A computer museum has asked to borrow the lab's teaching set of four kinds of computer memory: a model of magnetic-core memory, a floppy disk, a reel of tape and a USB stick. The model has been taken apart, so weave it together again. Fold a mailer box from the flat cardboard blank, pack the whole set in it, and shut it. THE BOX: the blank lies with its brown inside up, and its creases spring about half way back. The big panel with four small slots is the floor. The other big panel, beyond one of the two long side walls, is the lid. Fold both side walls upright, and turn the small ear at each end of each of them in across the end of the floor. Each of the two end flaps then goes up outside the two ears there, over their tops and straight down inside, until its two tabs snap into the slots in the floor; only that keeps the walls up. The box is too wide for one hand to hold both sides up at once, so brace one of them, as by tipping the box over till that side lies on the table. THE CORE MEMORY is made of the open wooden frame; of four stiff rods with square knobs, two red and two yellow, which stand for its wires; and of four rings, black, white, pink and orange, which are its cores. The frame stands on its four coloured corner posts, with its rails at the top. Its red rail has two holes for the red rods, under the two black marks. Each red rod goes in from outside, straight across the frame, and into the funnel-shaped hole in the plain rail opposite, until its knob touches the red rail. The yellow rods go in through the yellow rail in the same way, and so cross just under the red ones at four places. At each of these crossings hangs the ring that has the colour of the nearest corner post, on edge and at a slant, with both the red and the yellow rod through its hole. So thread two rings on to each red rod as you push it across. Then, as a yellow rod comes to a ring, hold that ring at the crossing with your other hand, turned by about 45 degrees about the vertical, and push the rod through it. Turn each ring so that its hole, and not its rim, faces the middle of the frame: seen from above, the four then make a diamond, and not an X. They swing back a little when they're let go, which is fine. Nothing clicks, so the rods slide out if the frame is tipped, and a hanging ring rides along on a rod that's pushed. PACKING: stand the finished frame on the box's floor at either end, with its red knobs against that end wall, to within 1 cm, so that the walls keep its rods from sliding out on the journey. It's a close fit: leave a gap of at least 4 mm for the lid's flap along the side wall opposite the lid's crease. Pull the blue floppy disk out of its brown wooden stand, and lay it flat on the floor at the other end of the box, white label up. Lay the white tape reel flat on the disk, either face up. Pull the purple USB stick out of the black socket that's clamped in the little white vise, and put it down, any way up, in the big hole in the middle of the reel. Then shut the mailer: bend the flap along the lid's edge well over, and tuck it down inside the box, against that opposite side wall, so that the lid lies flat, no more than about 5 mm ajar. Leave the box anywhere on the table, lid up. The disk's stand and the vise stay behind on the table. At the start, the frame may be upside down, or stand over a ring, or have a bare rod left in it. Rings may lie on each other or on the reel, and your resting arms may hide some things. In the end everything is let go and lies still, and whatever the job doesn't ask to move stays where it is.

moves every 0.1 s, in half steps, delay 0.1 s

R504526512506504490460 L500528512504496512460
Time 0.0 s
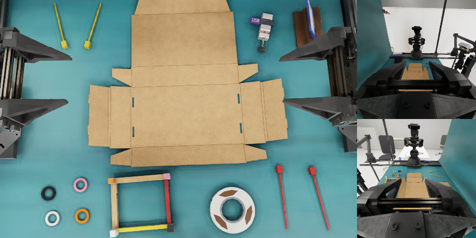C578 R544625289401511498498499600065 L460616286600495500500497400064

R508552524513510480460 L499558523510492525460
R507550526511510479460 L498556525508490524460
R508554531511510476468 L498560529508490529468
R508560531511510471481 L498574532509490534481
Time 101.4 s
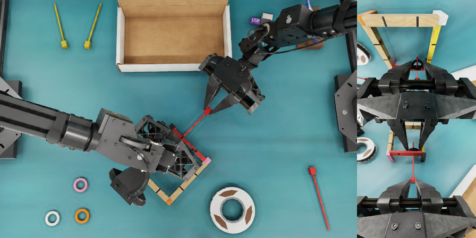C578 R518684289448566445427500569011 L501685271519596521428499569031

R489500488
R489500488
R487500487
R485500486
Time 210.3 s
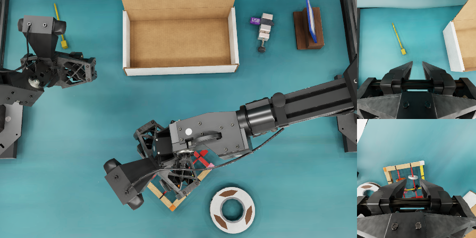C578 R491677256479596484440500580035 L440683324509576565600495493026

L476502527510472506500
L477502525513472506500
L474502526512472508500
L481502519508482505500
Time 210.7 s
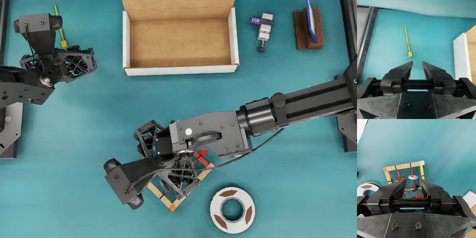C578 R491677256479596484440500580035 L437683328495573569599497510026

L484500518507484504500
L484500518508482505500
L483500520510480506500
L481500519510480506500
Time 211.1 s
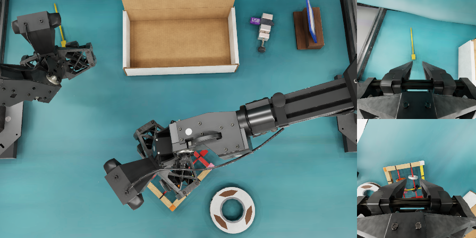C578 R491677256479596484440500580035 L435683330487570570598498520026

L483498520508480505500
L485498516507486504500
L488498511505492503500
L493498507505498503500
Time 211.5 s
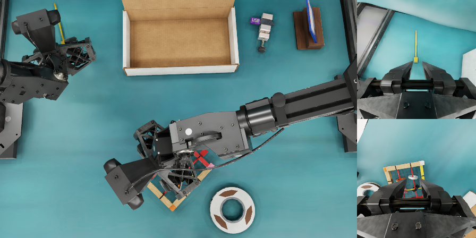C578 R491677256479596484440500580035 L433683332480568570596498529026

L494500506
L493498507
L496498507
L494498506
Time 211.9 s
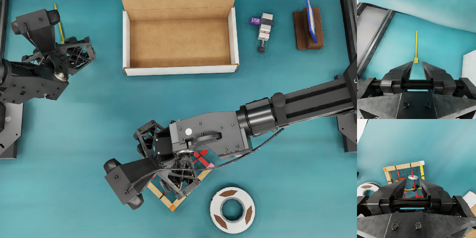C578 R491677256479596484440500580035 L433683332479568570596498530026

L496500502
hold
hold
hold
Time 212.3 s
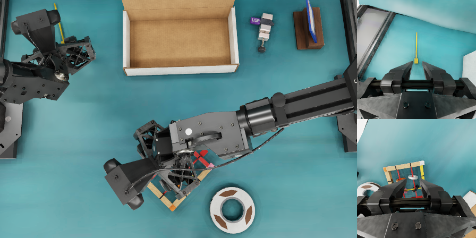C578 R491677256479596484440500580035 L432683332479567571596499529026

hold
R500516500501502498500 L494512506500500500508
R502526497 L491520511499500502508
R503534499 L485524512497500501505
R506532499 L485518509
R508532498 L490516505
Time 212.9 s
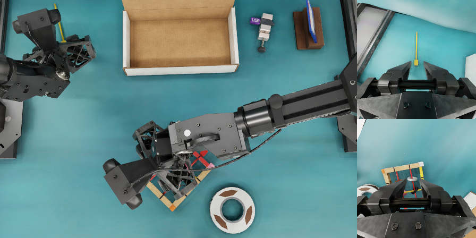C578 R490679256478596484441500581035 L432686334479567571595498530033

R511534498 L492516502
R513534499 L492516502
R513534499 L492516502
R513532499 L492518502
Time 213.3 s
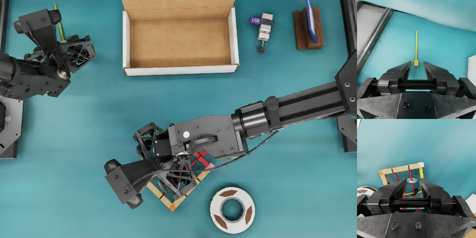C578 R489682256477596484441499581035 L431688335479567571596498530033

R512532500 L493516503
R513526499 L493510500
R513522499 L491504499
R513516499 L494502498
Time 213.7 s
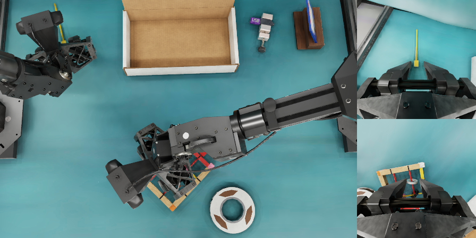C578 R489684256477596484441500581035 L431690336479567571596498529033

R513516499 L494502498
R513516499 L492502497
R510516499 L494502498
R508512498
R506508499
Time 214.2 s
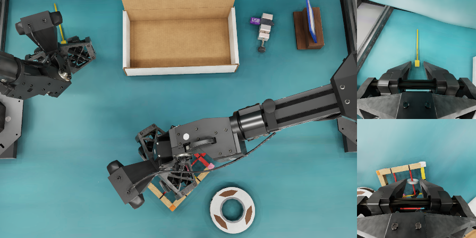C578 R490686256478596484441500581035 L431690335479567571596499529033

R504502500
hold
hold
hold
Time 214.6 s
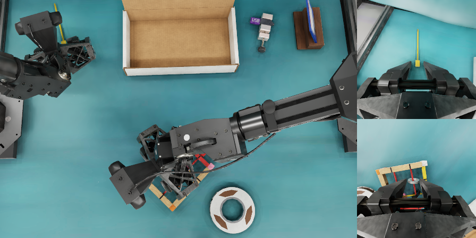C578 R491687256479597485441500581035 L430691335479567571596499529033

hold
R500500500502500501465 L502500501500500500467
R499500502502500501465 L500500500500500500467
R500500500500500500470 L500500500500500500480
R500500500500500500470 L500500500500500500490
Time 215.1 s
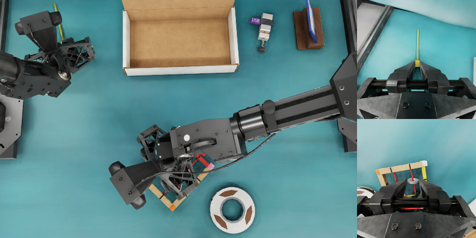C578 R491687256479597485441500581031 L430691335479567571596499530011

R500500500500500500470 L502498501500500500490
L501500498500500500490
R500496500500490500490 L501470498
R499494502500480500490 L499442497500502500490
R498490503500474500490 L504442493497518493490
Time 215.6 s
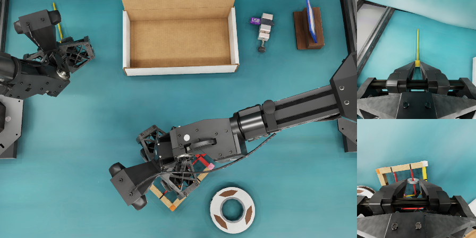C578 R491687255480597484437499578031 L430688335479567571596499530011

R496488502500474500490 L509456489493532489490
R491488504499490502490 L512468484491540485490
R486492503497506501490 L515470484489544484490
R483492504498518503490 L516474482492546486490
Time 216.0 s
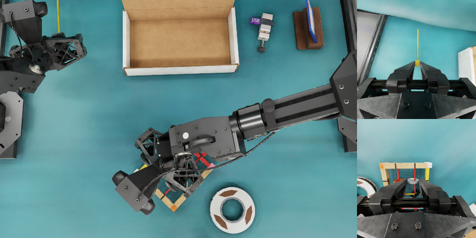C578 R493686255483597482428500570031 L431680333497571570599493512011

R485494505498524503490 L516474482496546488490
R485492505498532503490 L518478479499546490490
R492492502499536502490 L519480477501546491490
R494494498499540502490 L521482475504548493490
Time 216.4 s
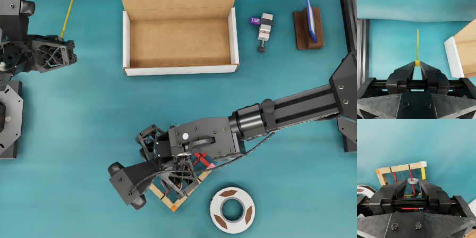C578 R491686256480597485441501581031 L434675330521573565598485485011

R497494498499540502490 L522484473506548494490
R496490500501540503490 L524488473507548497490
R496490502501540503490 L524490470507548497490
R496492502501540503490 L525492468509548501490
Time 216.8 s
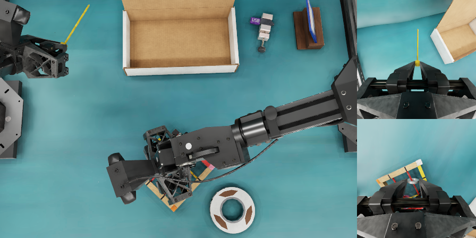C578 R491687255477597490465501594031 L437672325542570558589482458011

R496490502501538503490 L525492468509548501490
R497490505501538503490 L526494467511548502490
R496490507501540503490 L523496467511546502490
R497492505501526503490 L524498466511548505490
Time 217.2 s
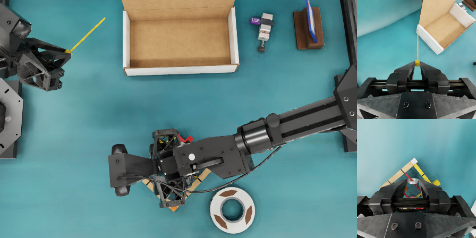C578 R491687256475597497490501599031 L441671320557567548573485434011

R496492502501510503490 L525498464511548505490
R494492501 L527498465512546503490
R494492501 L525500464511544505490
R496490500 L525500464513546506490
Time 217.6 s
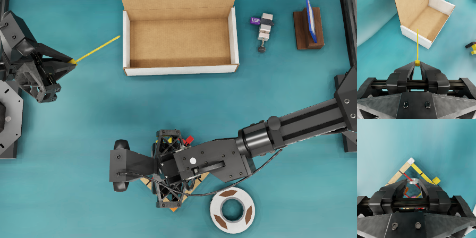C578 R491687256475597499498500600031 L444671314567565536552493415011

R496492502 L525500464513546506490
R496492500 L523504465510548506490
R494492501 L523506465510548506490
R497492498 L524506466512548508490
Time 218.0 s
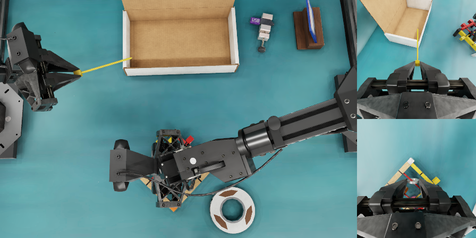C578 R491687256475597499498500600031 L447671308574564521526502404011

R496492500 L529502466510546506490
R494492501 L531500465507546504490
R496492500 L532502468505548503490
R496492500 L531504470505548503490
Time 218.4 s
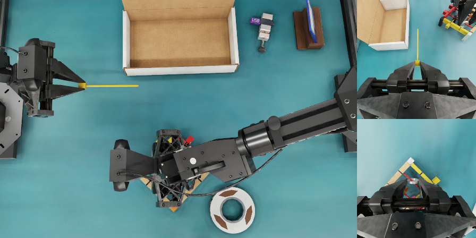C578 R491687256475597499498500600031 L450673302574567507501508400011

R497494501 L530506472503546502490
R497494501 L530510472499546502490
R497494501 L529516473494546501490
R499496502 L527520477492546502490
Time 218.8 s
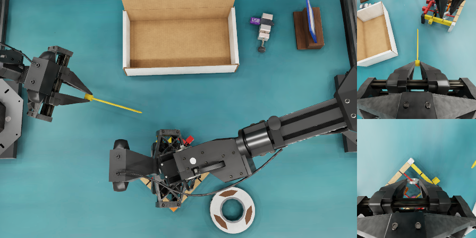C578 R490686256474597499498500600031 L453676295570569484468511406011

L526520478490546501490
L525524480487546499490
L522526483484544495490
L519516493489528495490
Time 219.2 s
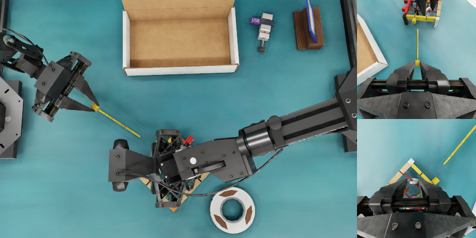C578 R490686256474597499498500600031 L455681291561569461443505418011

L521510490489520495490
L524508489492520495490
L522506488490518496490
L522500488495510497490
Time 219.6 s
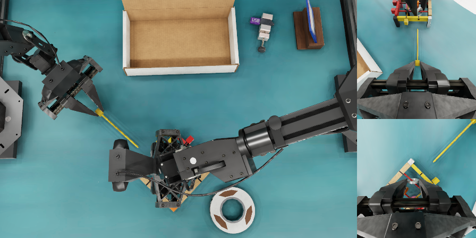C578 R490686256474597499498500600031 L457685289556566450433500426011

L523496486498506496490
L526494486499504494490
L526494486
L525494487
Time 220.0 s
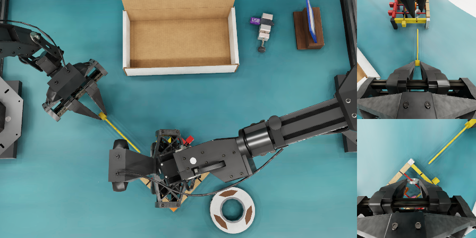C578 R490686256474597499498500600031 L458685287554565447431499428011

L523494491
L519494496
L515492498
L513494499
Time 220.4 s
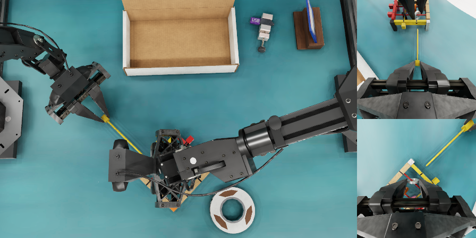C578 R490686256474597499498500600031 L460685285554565447431499428011

L513494499
L513494499
L511494498
L508494498
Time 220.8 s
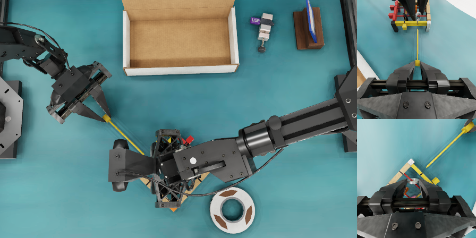C578 R490686256474597499498500600031 L461685286555564447431500428011

L502498497
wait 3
R500500500500498500490
R503498499
R504500498500496500490 L501500498
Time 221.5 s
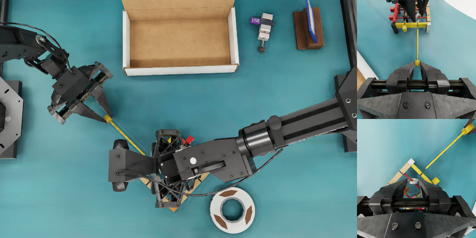C578 R490686256474597499497500600031 L461685285555564446430500428011

R503500499500494500490 L501500498500498500490
L499500497
L500500500
L502500494
